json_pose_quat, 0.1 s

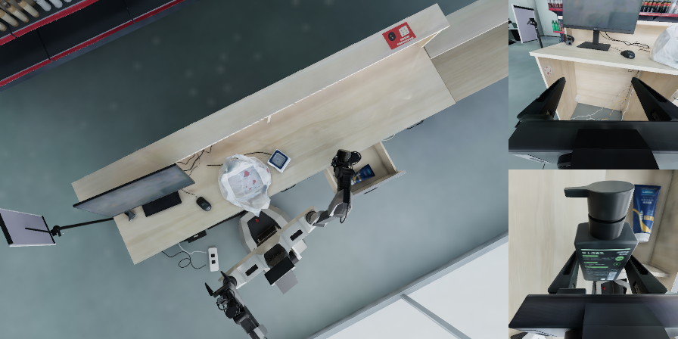R 199 -650 77, 0 -50 -87, -100 7 -4, 61. L 119 339 61, 100 0 6, -1 -100 6, 106. Camera 374 -134 1548, 7 -6 -100, -61 -79 0
{"right": {"position": [0.199, -0.650, 0.077], "rotation": [0.176, 0.654, -0.711, 0.191], "gripper": 0.061}, "left": {"position": [0.119, 0.339, 0.061], "rotation": [0.024, 0.685, 0.022, 0.727], "gripper": 0.106}}

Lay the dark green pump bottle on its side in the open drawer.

{"right": {"position": [0.173, -0.655, 0.058], "rotation": [0.121, 0.655, -0.736, 0.122], "gripper": 0.020}}
